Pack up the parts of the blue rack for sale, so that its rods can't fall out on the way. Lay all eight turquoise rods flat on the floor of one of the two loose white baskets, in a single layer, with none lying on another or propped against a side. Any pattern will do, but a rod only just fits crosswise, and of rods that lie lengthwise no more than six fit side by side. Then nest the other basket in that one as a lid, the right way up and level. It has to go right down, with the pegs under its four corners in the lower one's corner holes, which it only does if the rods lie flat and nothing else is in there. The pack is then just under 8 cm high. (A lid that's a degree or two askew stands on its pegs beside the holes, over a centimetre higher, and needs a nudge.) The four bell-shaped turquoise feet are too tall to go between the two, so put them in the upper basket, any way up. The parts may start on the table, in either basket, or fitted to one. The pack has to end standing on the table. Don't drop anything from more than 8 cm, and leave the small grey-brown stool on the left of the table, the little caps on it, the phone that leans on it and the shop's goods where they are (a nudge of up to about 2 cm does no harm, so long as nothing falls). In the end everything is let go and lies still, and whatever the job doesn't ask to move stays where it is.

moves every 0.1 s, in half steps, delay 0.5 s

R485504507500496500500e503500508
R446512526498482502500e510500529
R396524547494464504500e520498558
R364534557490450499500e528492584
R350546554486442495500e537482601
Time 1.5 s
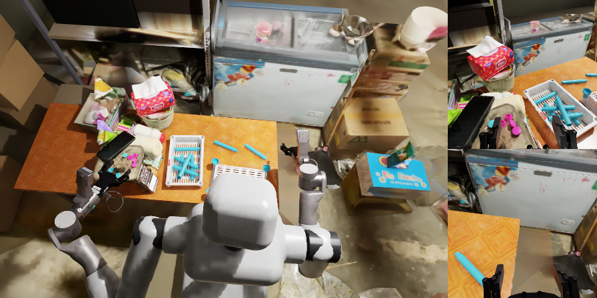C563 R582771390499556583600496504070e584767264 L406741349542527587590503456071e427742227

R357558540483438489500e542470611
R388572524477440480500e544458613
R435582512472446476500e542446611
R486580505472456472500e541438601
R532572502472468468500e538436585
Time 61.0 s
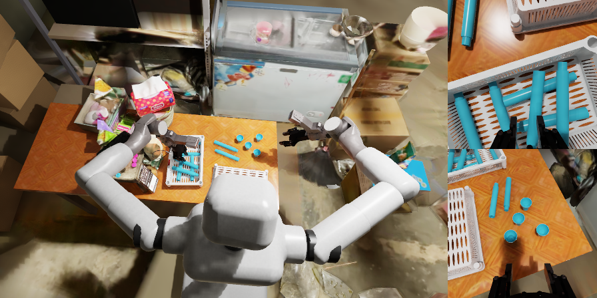C563 R572773398438575525538500593045e628688309 L457802386535593489471500404027e398710325

L503498490500508500500
L503500490500508502500e502484504
L503500490502510502500e502480506
L501498490502510502500
L503498490500508500500
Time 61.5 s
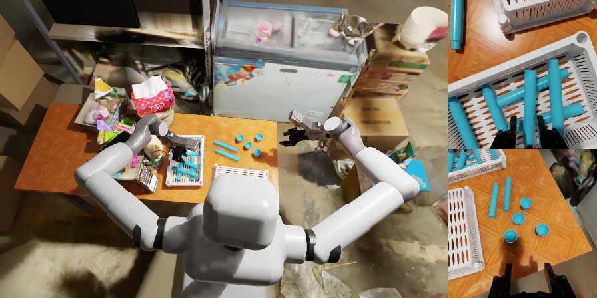C563 R572773398438575525538500593045e628688309 L457802384533594488465500406027e398708325

L500498494
hold
hold
hold
L500506504502498502500
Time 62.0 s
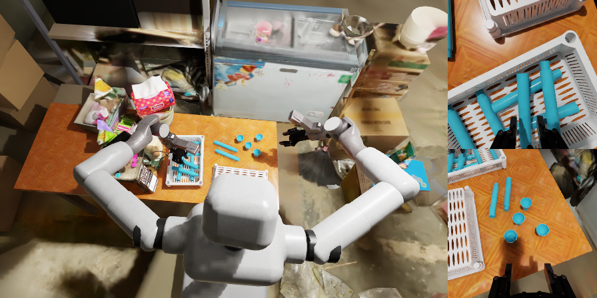C563 R572773398438575525538500593045e628688309 L458802382531594486459500409027e398706326

L500512506502496504500
L504518502
L506520500
L502520498500498502500
L502518500
L502518498e507496509
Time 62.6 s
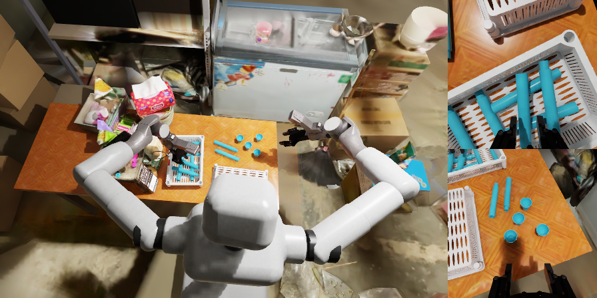C563 R572773398438575525538500593045e628688309 L458802382530594487459500409027e398706326

L502516498e507494511
L500508500
L502506502502500502500
L504508502
L504510500
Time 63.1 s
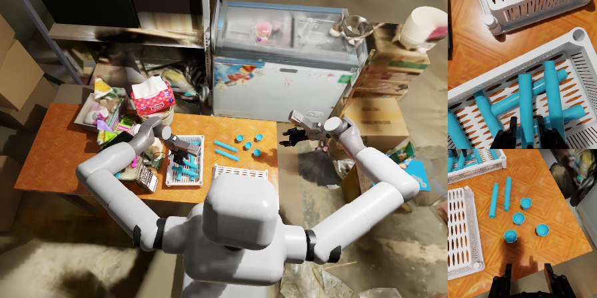C563 R572773398438575525538500593045e628688309 L458806382529595488460500408027e400707327

L504510500
L500508498498498502481
L500504498498498500481
L500502498500500500489
L500502498500500500490
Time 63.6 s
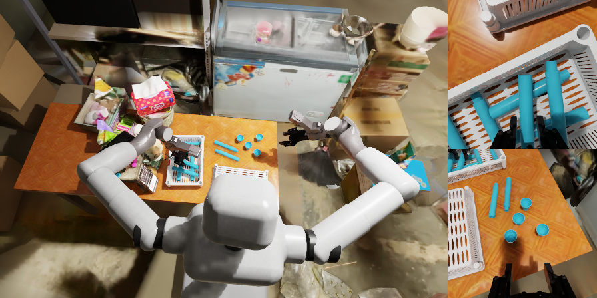C563 R572773398438575525538500593045e628688309 L459808382528595488460501408027e401707328

L500502498500500500490
L500502498500500500490
L500490498
L500478498
L500478504
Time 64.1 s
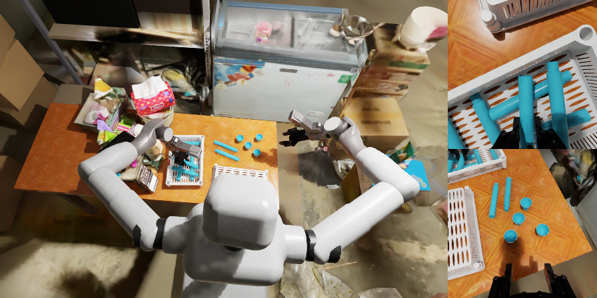C563 R572773398438575525538500593045e628688309 L459809382528595488461500408019e401707328

L501486508
L502492504
L502494504
L502494504
L500496504
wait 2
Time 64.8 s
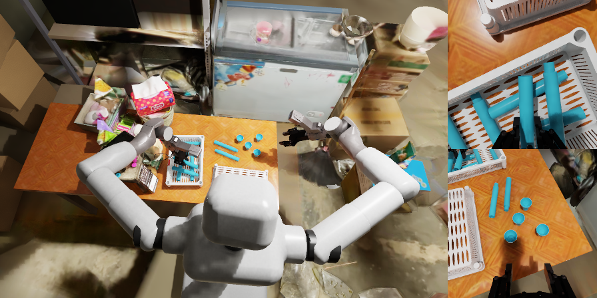C563 R572773398438575525538500593045e628688309 L459807382528595488460500408019e400706328

hold
L501496512500494500490
L500494524500488500490
L502494530500484500490
L502494530500484500490
L502494526500488500490
L502498526500488500490
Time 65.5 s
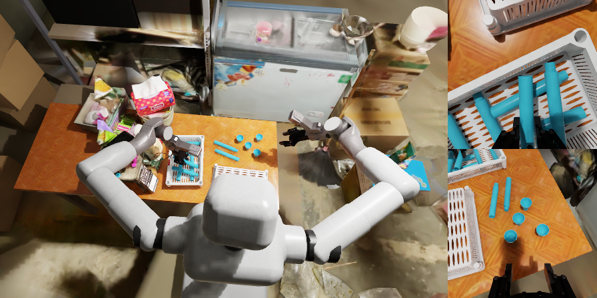C563 R572773398438575525538500593045e628688309 L459806382528595488461500408019e400706328

L502502526500488500490
L502504526500488500490
L502506522500488500490
L503506518500488500490
L501506516500490500490
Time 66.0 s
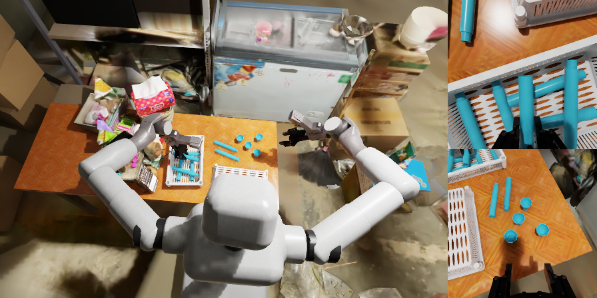C563 R572773398438575525538500593045e628688309 L459804390530595492475500403019e402706330

L501506512500494502490
L501504512500494502490
L503504512500494500490
L501504512500494500490
L501506508498494500490
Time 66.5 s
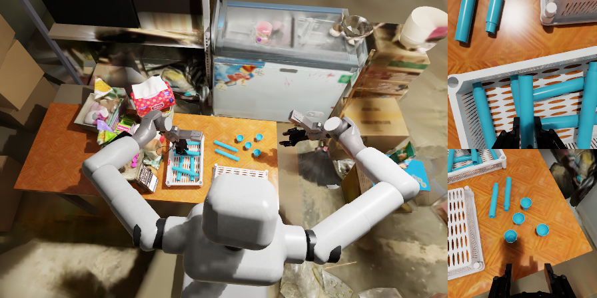C563 R572773398438575525538500593045e628688309 L459804395531595495484500401019e404707331

L503504508498494500490
L503506508500494500490e507494509
L503504508
L497504508500496502490
L499502510
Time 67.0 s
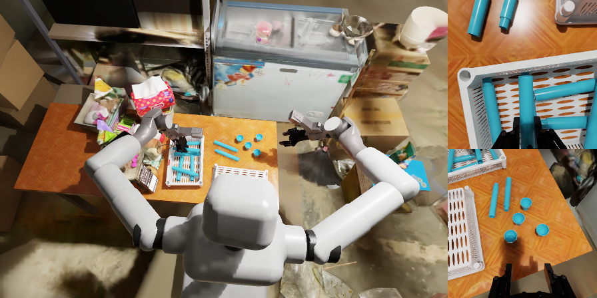C563 R572773398438575525538500593045e628688309 L458805399530595497490500400019e405707332

L501504508500496500490
L501504508500494500490
L501504508
L501504508500496500490
L503504508500496500490
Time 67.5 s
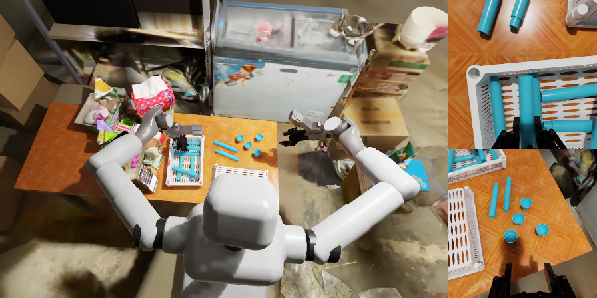C563 R572773398438575525538500593045e628688309 L459805401531595499495500400019e407707334

L502506504
L504504500
L502504498
L502504498
L502504498
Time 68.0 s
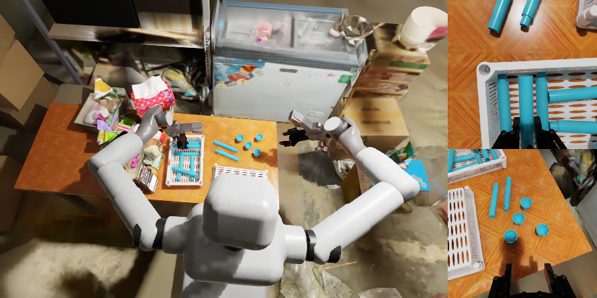C563 R572773398438575525538500593045e628688309 L458805404531595501500501400019e408707335

L502504498
L502502498
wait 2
L502514500
L502524502
L500520500
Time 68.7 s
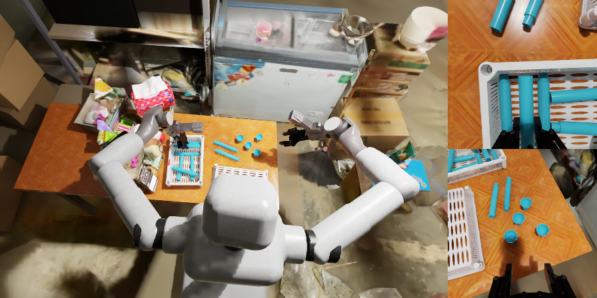C563 R572773398438575525538500593045e628688309 L459805404531595500500500400019e408708335

L498520500
L500524500
L500520498
L498514498
L498514500
L498510498498500500514
L498506498498500500507
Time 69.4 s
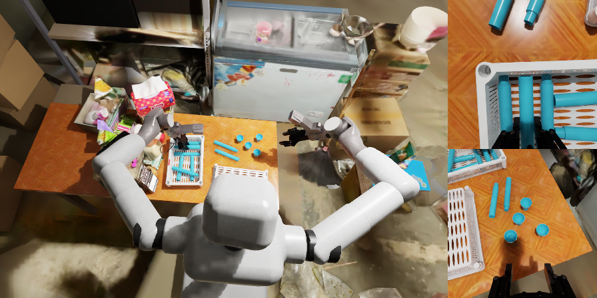C563 R572773398438575525538500593045e628688309 L459810405531595501500501400019e410710336

hold
hold
hold
hold
hold
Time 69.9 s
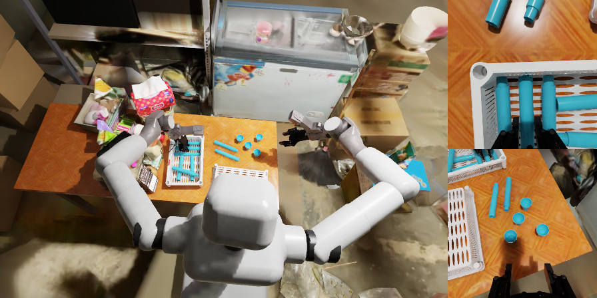C563 R572773398438575525538500593045e628688309 L459813405531595500501500400027e411712336

L500490498
L498480498
L496470502500498500511
L494468504502498500511
L498466504502500500507
L498464504
L496464506
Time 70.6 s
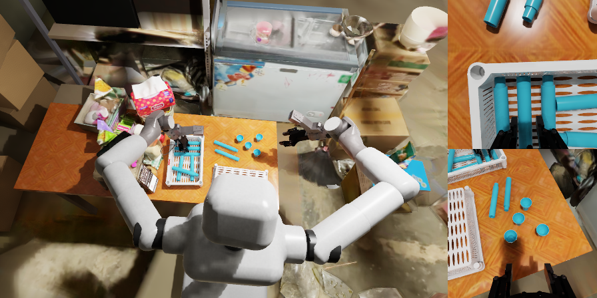C563 R572773398438575525538500593045e628688309 L459812404531595499500499400025e411711336

L496478506
L498490506
L498496504
L498496504
L498496504
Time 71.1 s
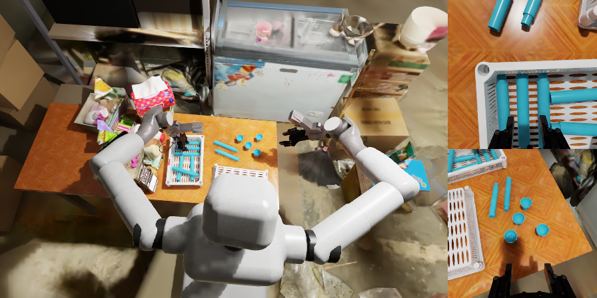C563 R572773398438575525538500593045e628688309 L459805404531595499500499400036e409708335

L498496504
L500496504
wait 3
L500498494500502502500e498496498
L504496478501508508500e492484497
L507494454503516514500e486468493
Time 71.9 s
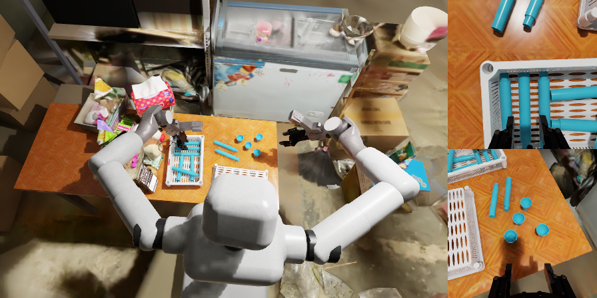C563 R572773398438575525538500593045e628688309 L458804405531595500500500400036e408706335

L509494432503524518500e483458491
L506494414503526520500e481452487
L503494402503526520500e479450483
L497494396501526518500e479454479
L495496401499524514500e481460479
L496498418499518510500e485468483
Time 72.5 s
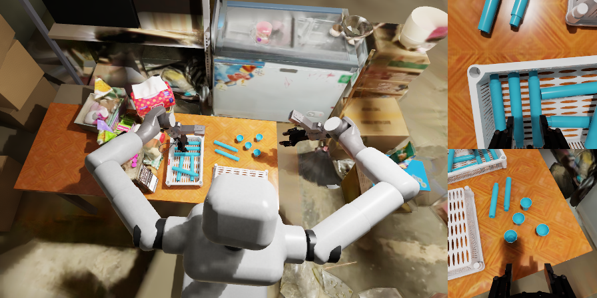C563 R572773398438575525538500593045e628688309 L459802399524597500493501400036e406702334

L498498446500510506500e491480487
L500498476e494492494
L500500494
hold
hold
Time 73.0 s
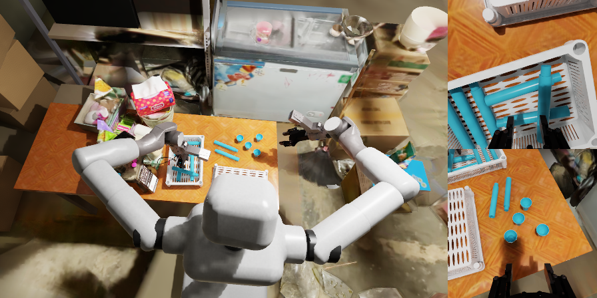C563 R572773398438575525538500593045e628688309 L458801376508600498472501404036e402692330

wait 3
L502510496
L502516494500498500500
L503514492
L504514494
L504516496e498522500
L502516496e496524498
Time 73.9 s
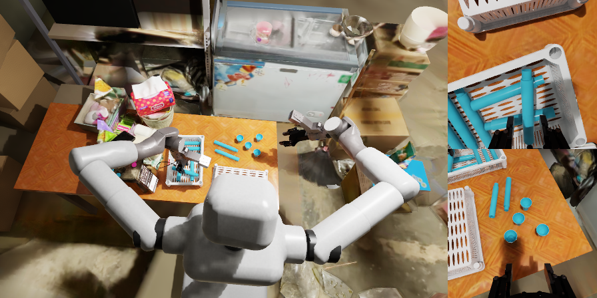C563 R572773398438575525538500593045e628688309 L458801371506600498469500405036e401690328

L502516498
L500514500
L500512500
L504510500
L504508500
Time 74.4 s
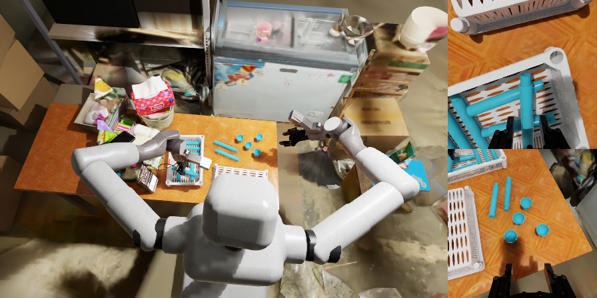C563 R572773398438575525538500593045e628688309 L459805370506600498470500405036e401693329

L502508500
L502510500
L504512498
L504510498
L502504500500500500473
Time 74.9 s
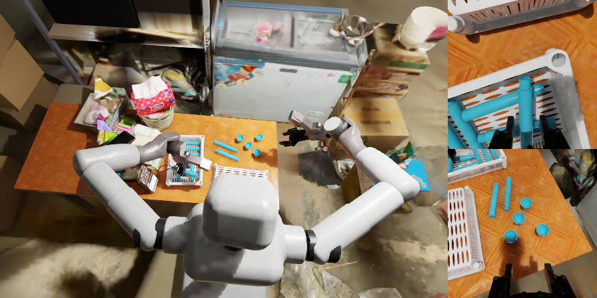C563 R572773398438575525538500593045e628688309 L459808370506600498470500405036e401695329

L502502500500498500473
L502502500500498500483
L502500500500500498491
L502500500500500498491
L500500500500500500491
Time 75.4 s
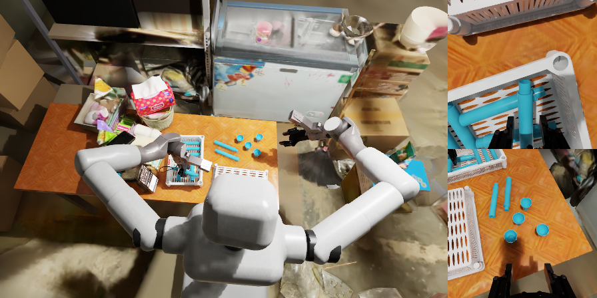C563 R572773398438575525538500593045e628688309 L459809370506600498470500405026e401696330

L500492500
L500482500
L502484502
L500492504
hold
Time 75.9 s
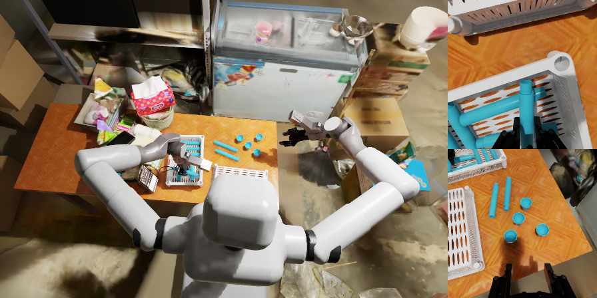C563 R572773398438575525538500593045e628688309 L459809370506600498471500404018e401696330

hold
hold
hold
hold
L500494502500516500490
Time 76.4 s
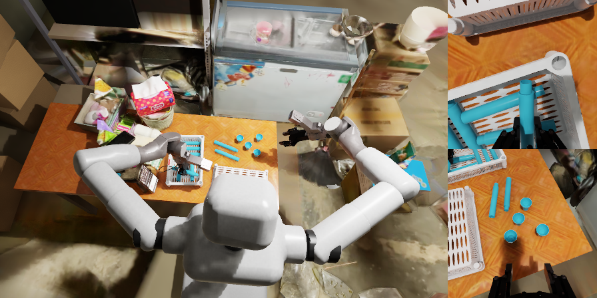C563 R572773398438575525538500593045e628688309 L459807370506600498471500404018e401695329

L500490504500530500490
L500492506500536500490
L498496506500538500490
L498500506500538500490
L498500506500536502490e504508504
L498500506500536502490e502510504
L502502502498538498490
L498502502498538500490
L498502504500536502490
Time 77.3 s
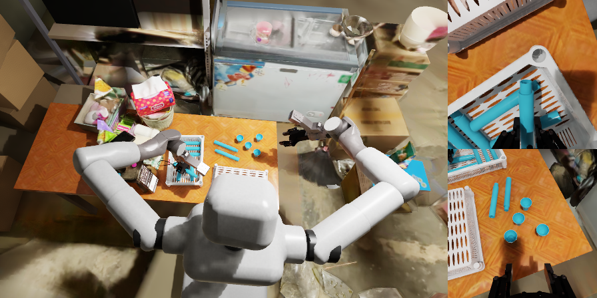C563 R572773398438575525538500593045e628688309 L460806371506600497445501417018e402693330

L500502506500538500490
L500502506500538500490
L498500506500536500490e504510504
L500500506500538500490e504510504
L502502504500536500490
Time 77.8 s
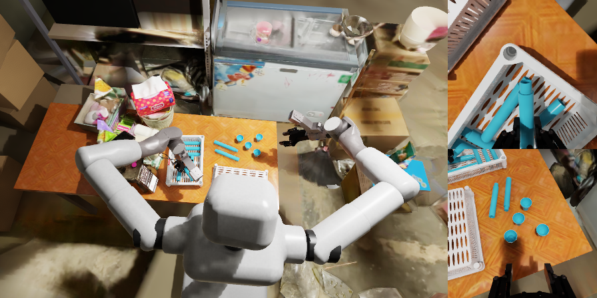C563 R572773398438575525538500593045e628688309 L459806371504600494419500441018e403693331

L500502502500536500490
L500502502500538500490
L500502504500538500490
L502500504500522500490
L500500502
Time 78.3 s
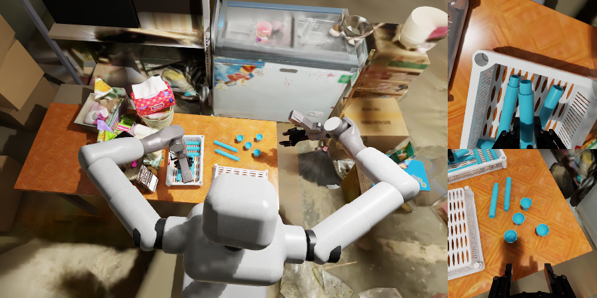C563 R572773398438575525538500593045e628688309 L459806373502600494404500473018e405694333

hold
hold
hold
L496512500
L494524502
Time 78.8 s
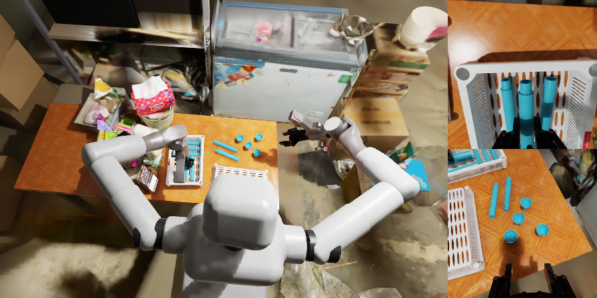C563 R572773398438575525538500593045e628688309 L459806374500600494400500499018e407694335

L494522498
L496524496
L500528496
L500528496
L500524496
L506516496e504518502
L514508497e506516504
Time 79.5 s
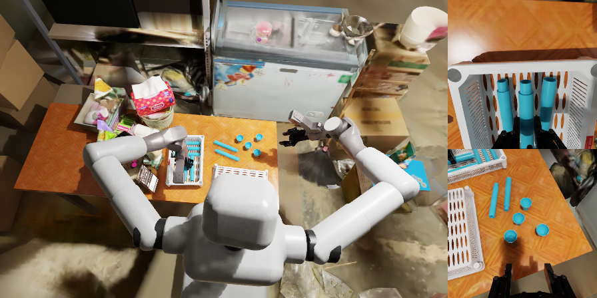C563 R572773398438575525538500593045e628688309 L458809374500600494400500500018e408695335

L524502500
L528502500
L530502498
L530502498
L520500499
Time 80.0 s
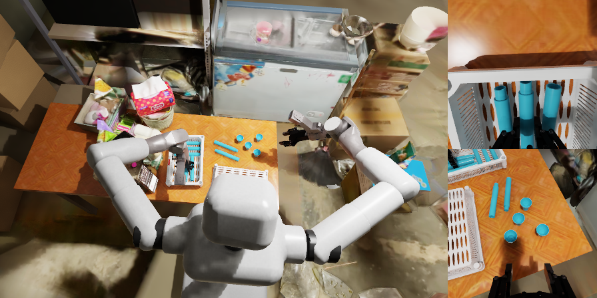C563 R572773398438575525538500593045e628688309 L459814374500600494400500500018e409698336

L508502499
L490502499
L478502498
L470502498
L468500498
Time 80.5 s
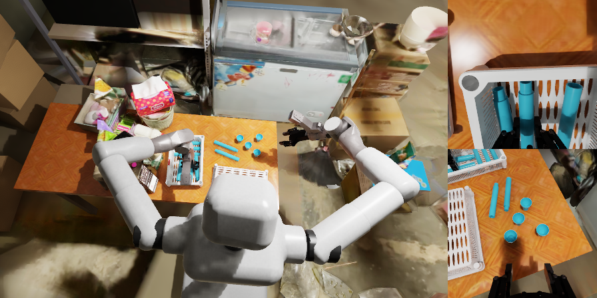C563 R572773398438575525538500593045e628688309 L465814374500600494400500500018e412699338

L470500498
L470500498
L470500498
L470500498
L480500497
